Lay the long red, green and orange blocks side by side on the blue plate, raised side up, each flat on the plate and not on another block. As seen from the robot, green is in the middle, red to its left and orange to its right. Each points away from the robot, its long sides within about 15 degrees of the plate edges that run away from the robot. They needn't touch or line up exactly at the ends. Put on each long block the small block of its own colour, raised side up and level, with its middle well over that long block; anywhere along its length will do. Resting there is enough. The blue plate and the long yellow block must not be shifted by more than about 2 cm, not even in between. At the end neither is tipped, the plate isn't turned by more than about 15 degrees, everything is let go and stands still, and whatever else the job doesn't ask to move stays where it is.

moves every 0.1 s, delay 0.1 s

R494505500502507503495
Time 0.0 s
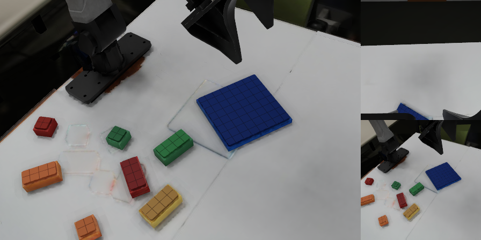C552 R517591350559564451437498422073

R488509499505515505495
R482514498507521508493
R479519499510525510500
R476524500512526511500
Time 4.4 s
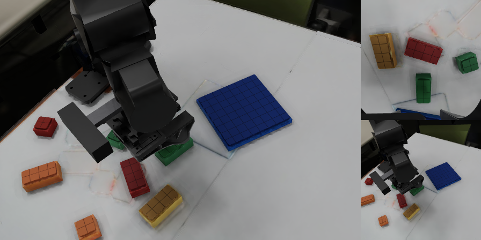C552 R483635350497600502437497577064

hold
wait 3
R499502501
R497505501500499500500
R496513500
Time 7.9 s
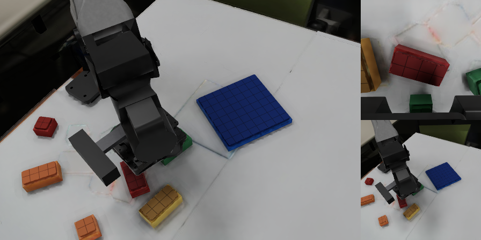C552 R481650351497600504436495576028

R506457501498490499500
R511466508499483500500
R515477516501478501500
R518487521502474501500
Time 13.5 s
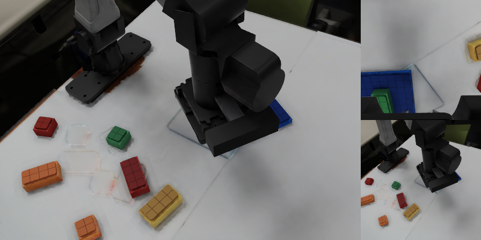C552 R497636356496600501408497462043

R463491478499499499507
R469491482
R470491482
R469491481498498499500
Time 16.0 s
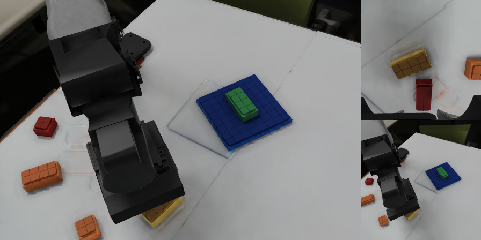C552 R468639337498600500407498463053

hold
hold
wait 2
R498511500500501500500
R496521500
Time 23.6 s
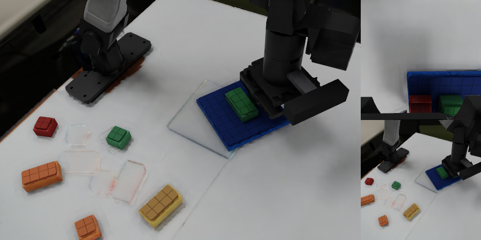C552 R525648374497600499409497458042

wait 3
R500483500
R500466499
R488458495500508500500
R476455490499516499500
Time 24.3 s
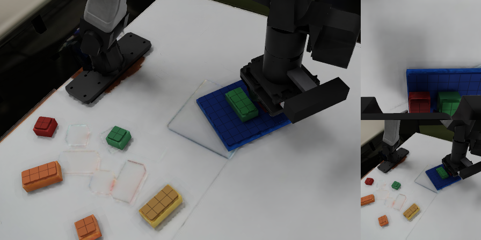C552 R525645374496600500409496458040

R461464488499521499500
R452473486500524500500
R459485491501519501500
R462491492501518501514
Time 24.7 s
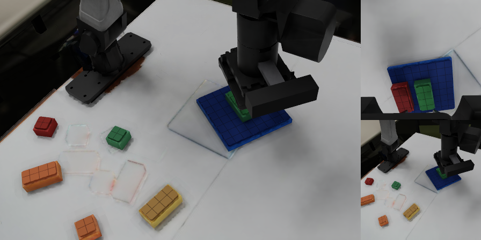C552 R514636369497600499403497477040

R463493490500518500514
R468492492499515499507
R467490488498517498500
R466491487497517498500
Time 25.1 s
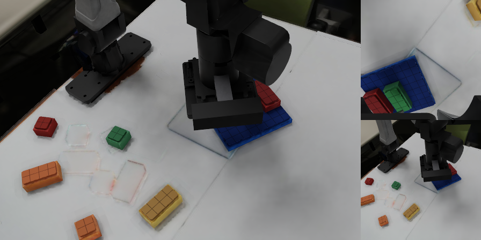C552 R502636366494600502400494496054

R470492490498515498500
R468493488498516498500
R466493487498517498500
R470494489498515498500
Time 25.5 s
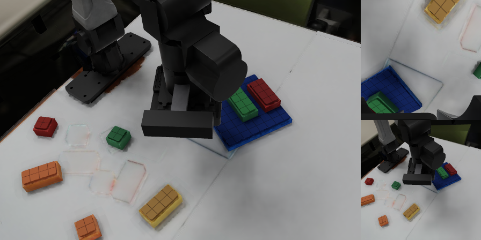C552 R491636362495600503401494513053

R467494488497516498500
R466494488497516499500
R471494490497513499500
R467494488497515499500
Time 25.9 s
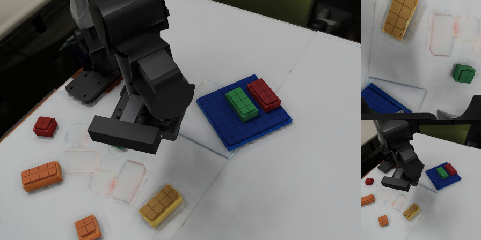C552 R480635358496600504406495533053

R465494488498515499500
R468494491498513499500
R466494490498513499500
R464494491498513499500
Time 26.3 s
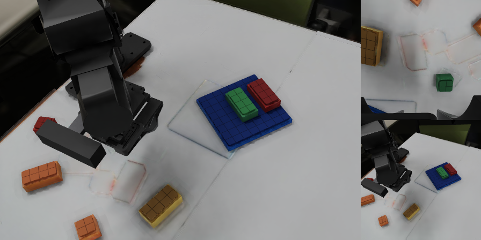C552 R469635354497600504414495551053

R469495493498511500500
R466495492498513500500
R465495490498513500500
R469494491498512500500
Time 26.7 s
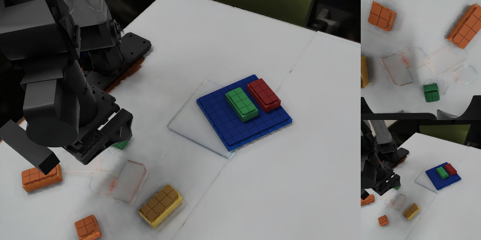C552 R458635351498600505424495565053

R466495488498513500500
R465495485498514500500
R469494485498511500500
R466494484497513500500
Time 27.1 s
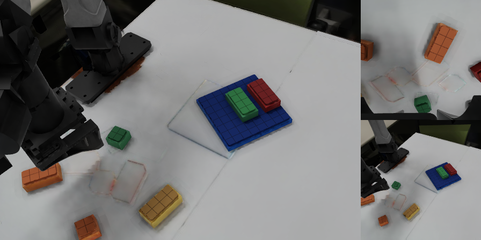C552 R447636349499600506437495578053

R464494483497514501500
R469494485497512501500
R469495486498512501500
R473496487498511501500
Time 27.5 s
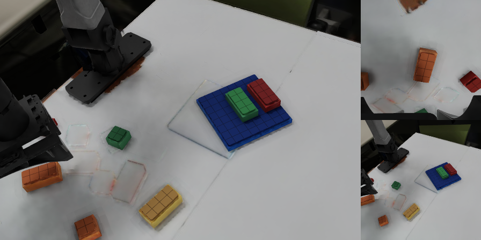C552 R436635345499600505450495587053

R475497487498510501500
R477497489498510501500
R485496491498507501500
R488498491497506501500
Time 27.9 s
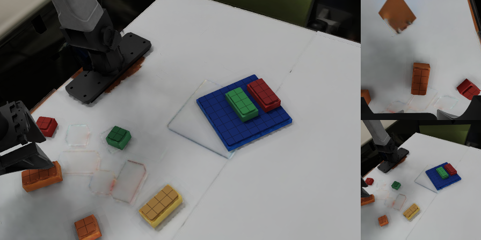C552 R430636343500600506459495591053

R490500492497505501500
R489502492497505501500
R490503493498505501500
R490504493498505501500
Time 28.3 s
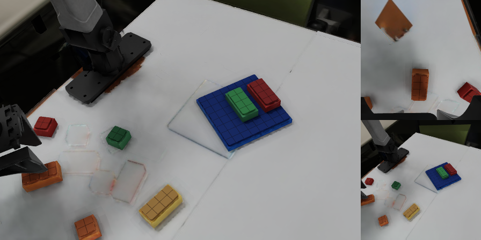C552 R427637342500600505464495593053

R490504493498506501500
R491503494498505501500
R493501495498504501500
R495499496498502501500
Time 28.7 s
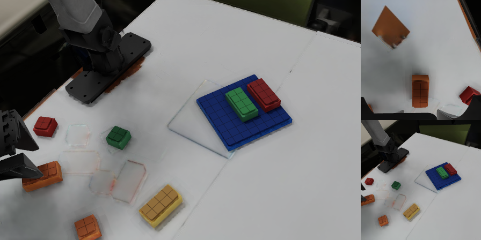C552 R425639341500600505468495595053

R496498498
R497498498
R497498499
R497498499
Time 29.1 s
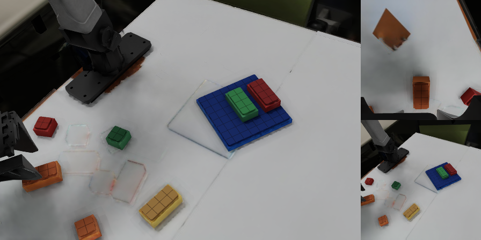C552 R425639340500600504469496595053

R498498499
R499498499
R499498499
R500498499
R500498499
R500498499
R500498499
R500498499
R500498499
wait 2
R498509500
R497519500
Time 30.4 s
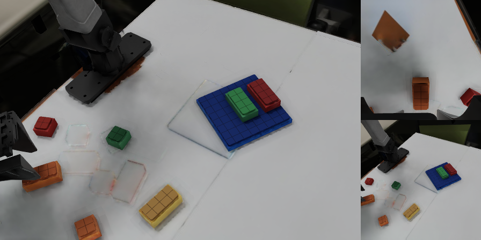C552 R424639340500600504469496595053

R497527501
R499532504
R500531504
R500529504503500499500
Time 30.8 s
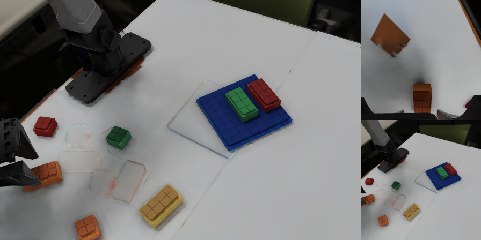C552 R423644340498600501470498595053

R500521504
R501515504
R501512505503499498500
R502511507503499498500
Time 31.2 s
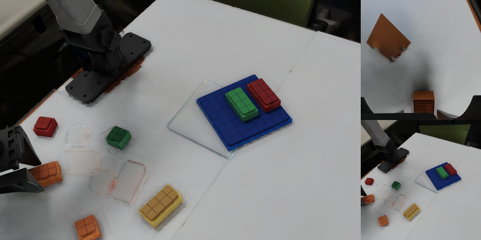C552 R423648339498600500470499595053

R503511508504500498495
R503511508504500498495
R503510508504499498490
R502506505503499498490
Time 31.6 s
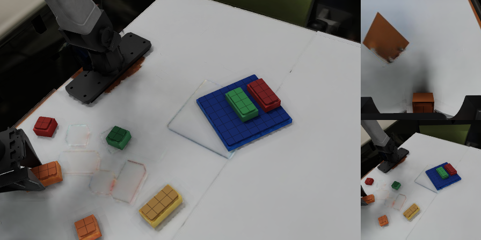C552 R423649340499600502470498595045

R500502502501499499490
R500500500500499500490
R500499500500499500490
R500499500500500500490
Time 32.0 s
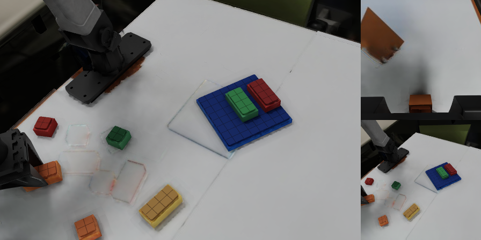C552 R423651341500600504470496595030

R500499500500500500490
R500499500500500500495
R500499500500500500495
R500486500500500500495
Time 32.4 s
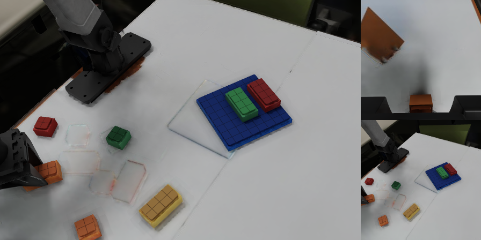C552 R423651341500600504470496595028

R500473500500500500505
R504459500499495500500
R507449500498490501500
R520454505498483501500
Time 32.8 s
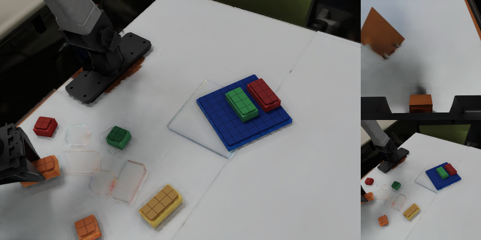C552 R423645341500600505468495595028

R533463511499478501500
R543477517501475500500
R544485520502475499500
R543491521502475499500
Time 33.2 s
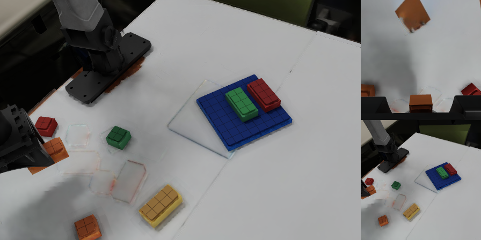C552 R433635341498600502448497585028

R542494521501475500500
R542494519500475500500
R542494518499476500500
R541495516499476500500
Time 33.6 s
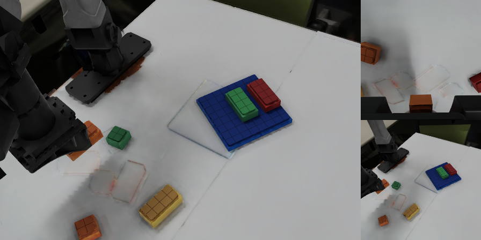C552 R448634346498600504426496568028

R540496516499476500500
R540496516499476500500
R540496516499477500500
R540496516499477500500
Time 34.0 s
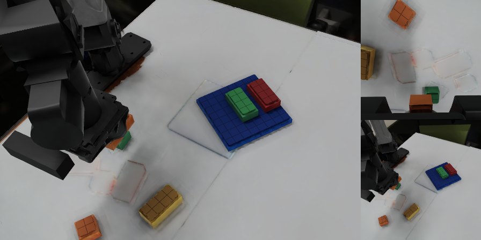C552 R462634350497600503411496545028

R539496516499477500500
R539496516499477499500
R539496514499478499500
R540496513499477499500
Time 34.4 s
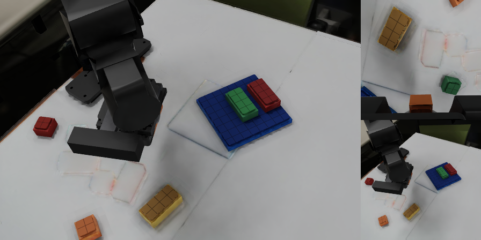C552 R475634356497600502402496519028

R542497510499477500500
R543498509499477500500
R542499509499477499500
R541503509499477499500
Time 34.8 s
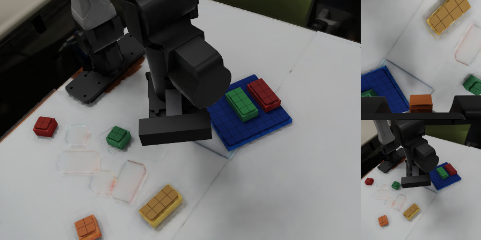C552 R489635360496600501400496492028

R539506509499478499500
R529505504499484499500
R523510501498486498500
R518513498498488497500
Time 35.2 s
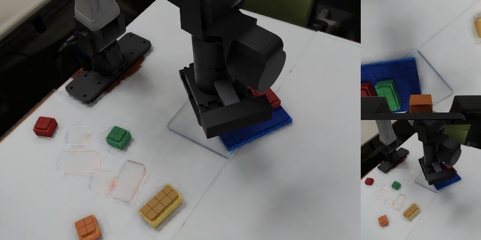C552 R500637365494600502405495470028

R517515498498488497500
R515514499498490498500
R510513499498493498500
R506512499499496498500
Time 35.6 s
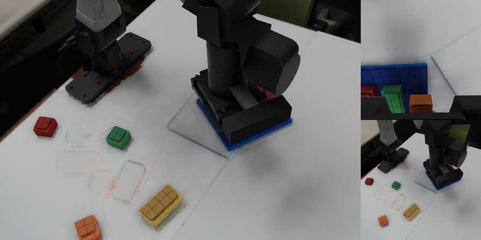C552 R504641364496600501408496461028

R503512500
R502513500
R502512500
R502512500
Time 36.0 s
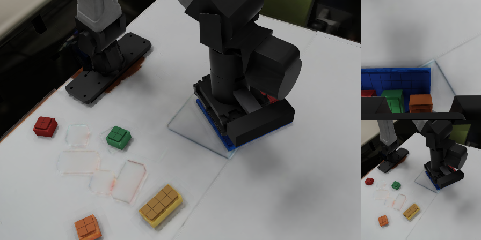C552 R504644364496600500409497459028

R503511500
R502508500
R502505500
R502503501
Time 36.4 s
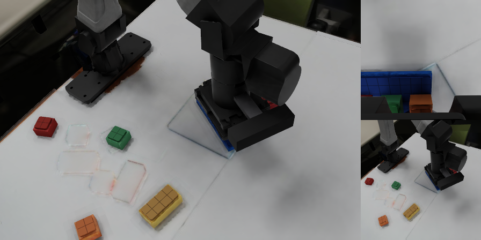C552 R504647364497600500409497458028

R502503501
R501503501
R501502501
R500502502
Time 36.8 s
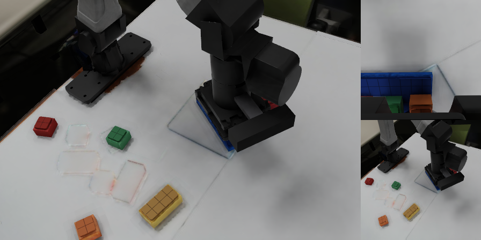C552 R504647364497600499409497458028

R500502502
hold
hold
hold
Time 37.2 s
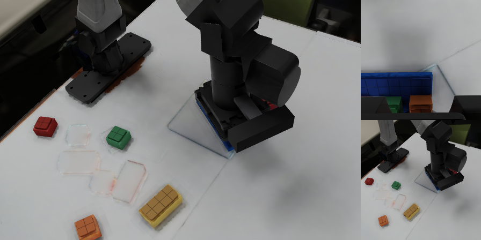C552 R504648364497600500409497458028

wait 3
R500500500500500500514
R500500500500500500513
R500500500500500500510
hold
hold
